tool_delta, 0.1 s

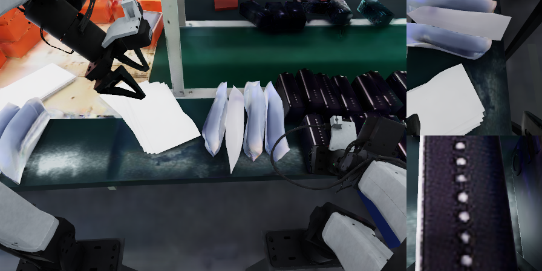R 315 531 303, 5 78 62, 100 0 -8, 47. L -122 317 357, 63 78 2, 4 -1 -100, 79. Camera 571, 1 82 57, 100 -1 0

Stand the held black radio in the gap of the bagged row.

R502498497501499500456 L500500500500500500501
